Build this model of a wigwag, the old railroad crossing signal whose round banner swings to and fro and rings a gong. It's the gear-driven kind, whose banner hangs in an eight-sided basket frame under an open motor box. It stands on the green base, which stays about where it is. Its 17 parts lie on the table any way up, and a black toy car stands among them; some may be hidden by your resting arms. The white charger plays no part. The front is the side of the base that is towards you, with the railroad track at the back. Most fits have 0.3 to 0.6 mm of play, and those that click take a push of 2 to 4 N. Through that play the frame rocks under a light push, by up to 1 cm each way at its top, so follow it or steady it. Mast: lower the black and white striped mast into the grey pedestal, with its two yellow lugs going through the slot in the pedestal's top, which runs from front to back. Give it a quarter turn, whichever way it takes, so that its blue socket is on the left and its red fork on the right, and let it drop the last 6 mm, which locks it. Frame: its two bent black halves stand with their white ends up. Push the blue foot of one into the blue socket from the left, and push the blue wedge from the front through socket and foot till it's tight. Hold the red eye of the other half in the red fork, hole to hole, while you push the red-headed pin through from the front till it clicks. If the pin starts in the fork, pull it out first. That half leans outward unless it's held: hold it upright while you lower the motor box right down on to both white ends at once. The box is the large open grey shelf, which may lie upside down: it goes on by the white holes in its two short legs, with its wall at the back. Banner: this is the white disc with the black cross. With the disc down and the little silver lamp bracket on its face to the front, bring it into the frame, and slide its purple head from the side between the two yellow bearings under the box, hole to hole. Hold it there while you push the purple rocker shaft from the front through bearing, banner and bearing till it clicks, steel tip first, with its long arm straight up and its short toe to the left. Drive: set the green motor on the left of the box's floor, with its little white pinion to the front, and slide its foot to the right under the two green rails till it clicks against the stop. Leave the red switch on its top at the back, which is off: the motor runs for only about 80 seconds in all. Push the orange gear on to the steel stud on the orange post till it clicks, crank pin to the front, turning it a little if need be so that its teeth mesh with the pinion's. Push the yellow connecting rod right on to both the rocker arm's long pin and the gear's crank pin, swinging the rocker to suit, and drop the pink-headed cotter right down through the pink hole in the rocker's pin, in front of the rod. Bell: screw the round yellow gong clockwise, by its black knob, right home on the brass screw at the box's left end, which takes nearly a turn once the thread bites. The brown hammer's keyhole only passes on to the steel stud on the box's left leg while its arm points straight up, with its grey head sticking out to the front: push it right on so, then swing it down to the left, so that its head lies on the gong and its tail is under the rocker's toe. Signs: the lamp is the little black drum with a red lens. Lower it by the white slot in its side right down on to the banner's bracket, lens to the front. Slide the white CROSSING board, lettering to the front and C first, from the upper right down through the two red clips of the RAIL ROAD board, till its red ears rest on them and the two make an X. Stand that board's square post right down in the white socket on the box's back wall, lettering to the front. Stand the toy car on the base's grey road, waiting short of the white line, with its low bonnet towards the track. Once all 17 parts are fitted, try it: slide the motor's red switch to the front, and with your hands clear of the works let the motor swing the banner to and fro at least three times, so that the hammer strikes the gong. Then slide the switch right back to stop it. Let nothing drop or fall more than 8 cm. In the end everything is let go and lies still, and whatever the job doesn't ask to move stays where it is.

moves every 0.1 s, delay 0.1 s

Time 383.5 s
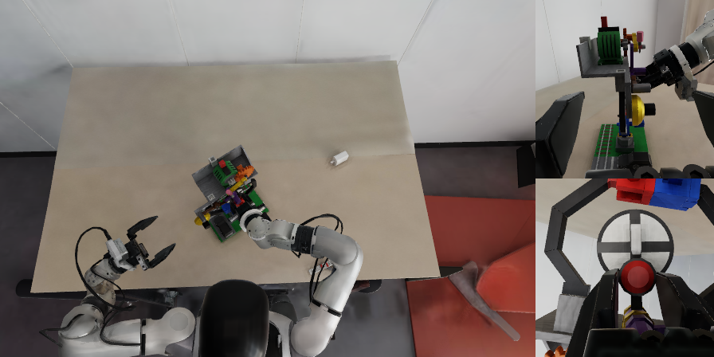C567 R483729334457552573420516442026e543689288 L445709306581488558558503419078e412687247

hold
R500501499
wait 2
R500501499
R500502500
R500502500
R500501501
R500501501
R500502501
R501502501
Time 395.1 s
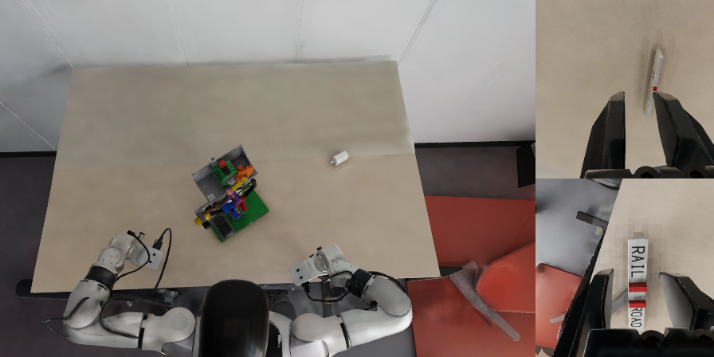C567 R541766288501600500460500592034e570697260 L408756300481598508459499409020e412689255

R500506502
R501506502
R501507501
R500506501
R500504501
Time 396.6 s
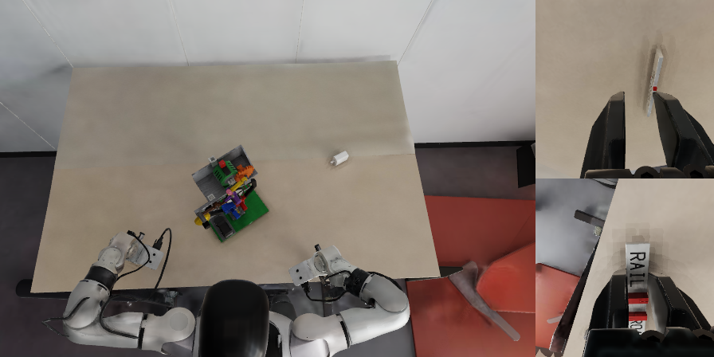C567 R541769288501600500460500592014e569699261 L408756300481598508459499409020e412689255

R500500500500500500486
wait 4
L499504496502500505500
L498508493504500510500
L498509493503500509500
L497508493503500508500
L496508493503499508500
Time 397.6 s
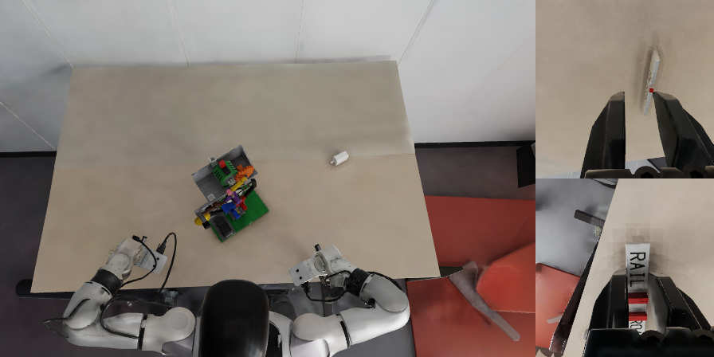C567 R541769288501600500460500592014e569699261 L408758299473596512459500409020e412689255

L497509491503500508500
L497506493502500506500
L498506494501500506500
L497507493501500506500
L497508492502500507500
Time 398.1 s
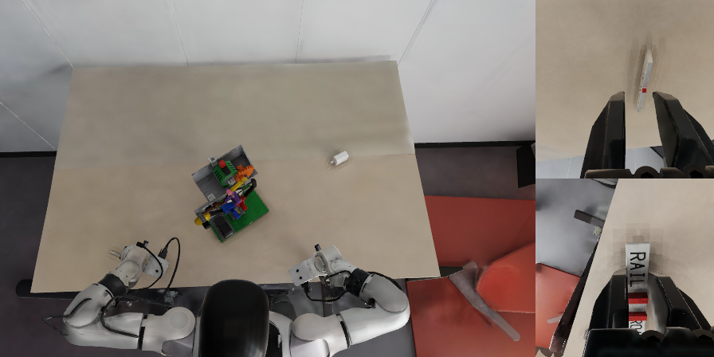C567 R541769288501600500460500592014e569699261 L406760297463592516460500408020e412689255

L498507493502500506500
L500505495501500504500
L500503496
L499502496
L500503495
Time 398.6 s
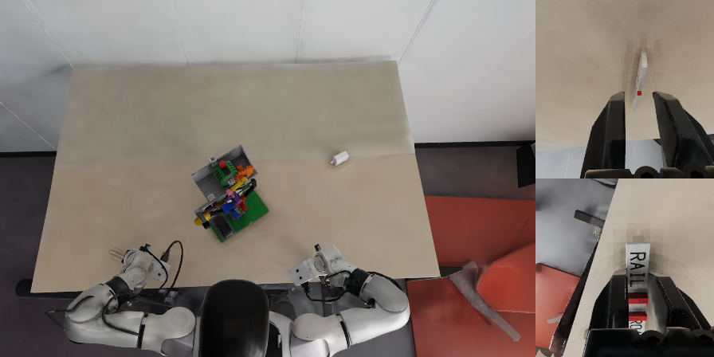C567 R541769288501600500460500592014e569699261 L406761296458589519460500408020e412691256

L500503495
L500502496
hold
hold
hold
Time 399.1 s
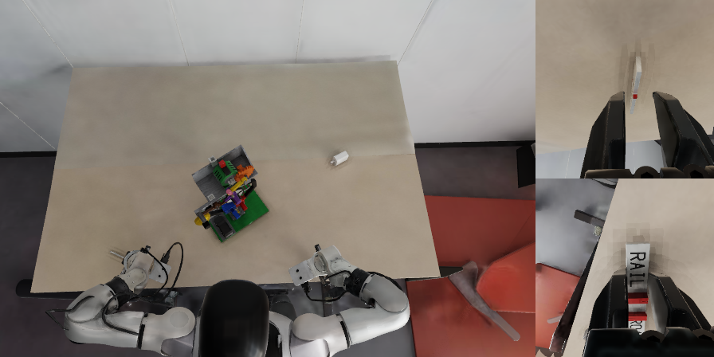C567 R541769288501600500460500592014e569699261 L406762295458589517460499408020e411691256

hold
L499501501
L499503501
L497505501
L496507502
L497506502
L497507501499500500500
L497508501
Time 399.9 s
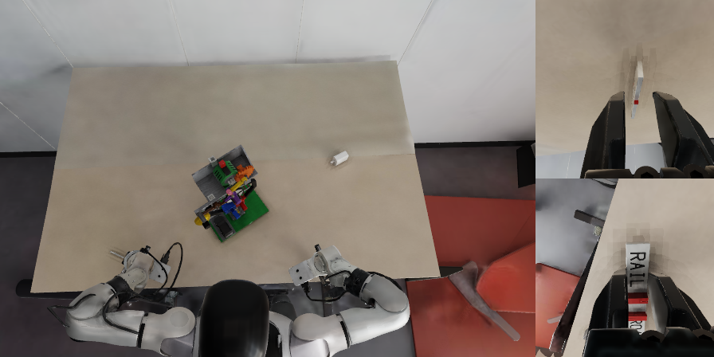C567 R541769288501600500460500592014e569699261 L405765295458589518460499409020e411692257

L497507501
L498506500
L497506500
L498506500
L498505500
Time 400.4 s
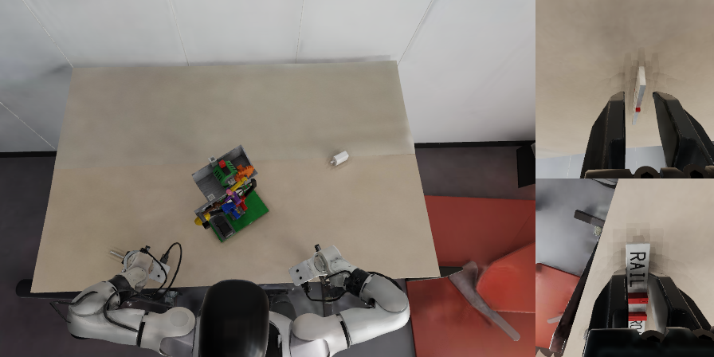C567 R541769288501600500460500592014e569699261 L404767296457589518459499409020e411693258

L499504500
L499504499
L500503499
L500502499
hold
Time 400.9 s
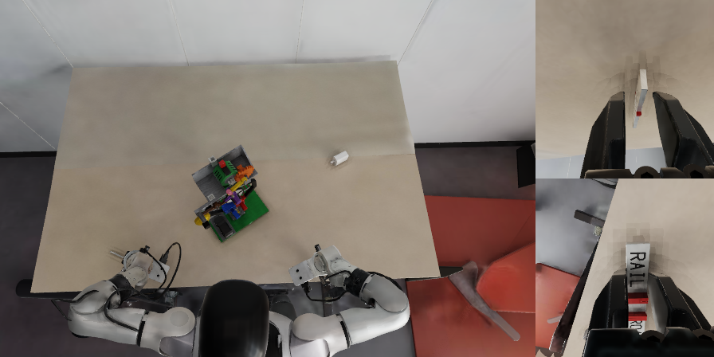C567 R541769288501600500460500592014e569699261 L403768296457589518459499409020e411693259

hold
hold
hold
L500501500500500500480
L500500500500500500480
L500500500500500500492
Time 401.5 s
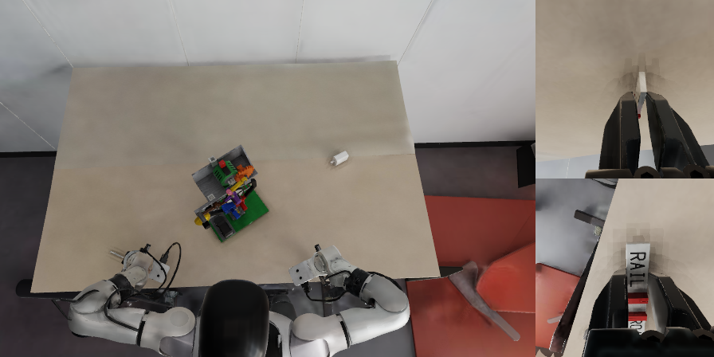C567 R541769288501600500460500592014e569699261 L403768296458589517459498409006e412693259

hold
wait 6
R500490500501499500490 L502490501500502499497
R499480500501498501490 L505480501500503499497
R497476502504493502490 L514477504500507496497
R495477504506489503490 L523480507499512493497
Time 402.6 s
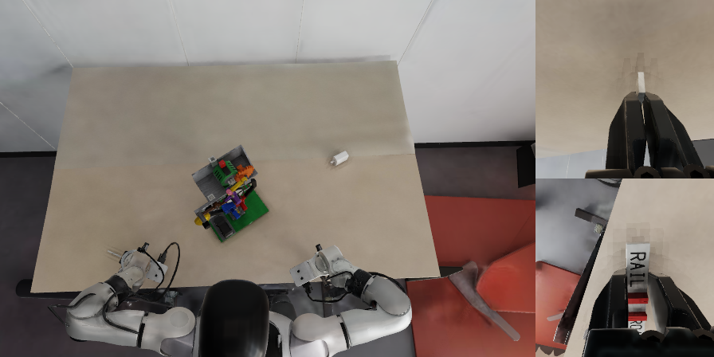C567 R542766288501600501458499591014e570697259 L403764296459589518458499409003e412691256

R494482505508485503490 L530484509499516490497
R493484506509482504490 L536486509499519489497
R492487508511480504490 L541488508499520488497
R492487508511480504490 L543488507499521488497
R492488509511480504490 L544487506499520487497
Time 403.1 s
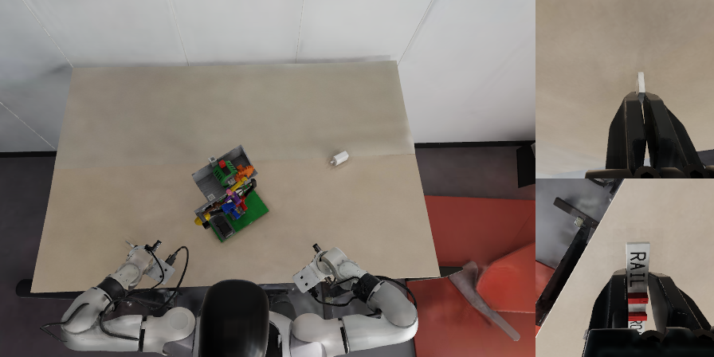C567 R539759290494599513437486577014e570692255 L418757299479595524436505423003e412688252

R492488508511480504490 L544486505499520487497
R495492506508486502490 L531490504500514491497
R495492506508487502490 L530490502500514492497
R494491507509485503490 L536488502500515490497
R496492507508488502490 L531489503501513492497
